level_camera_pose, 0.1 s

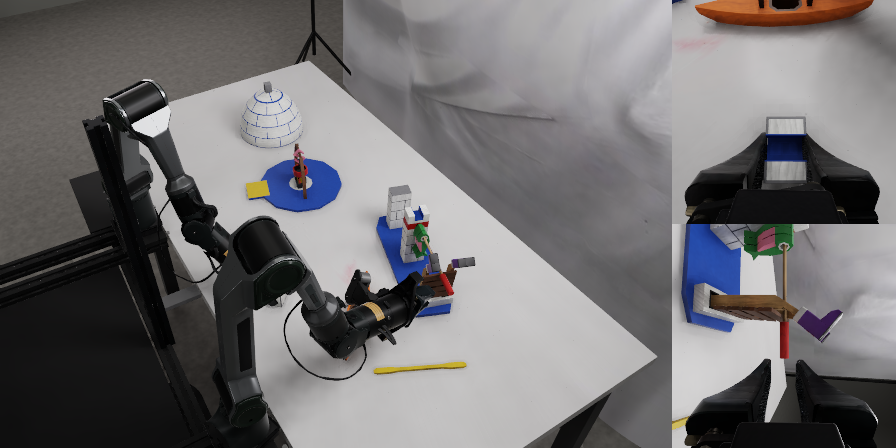R 159 871 726, 74 28 61, 31 -95 6, 23. L -136 990 832, 63 76 -18, -27 -1 -96, 30. Camera 1009, 0 69 73, 100 0 0
R540718432574528561531405506023 L466747458563576482473499404030

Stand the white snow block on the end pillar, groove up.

R540718432574529560531405506026 L465748458562576483474500404019
